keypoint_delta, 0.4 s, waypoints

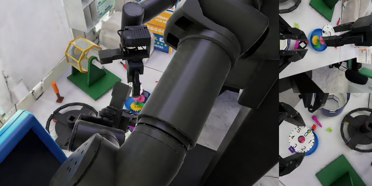R -25 732 624, -5 100 -8, -22 6 97, 83. L -27 736 505, 30 71 64, 91 0 -42, 26. Camera 847, 0 77 64, 100 0 0

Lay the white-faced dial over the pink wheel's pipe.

R519505506530506530494497494 L500500500489500505510500496
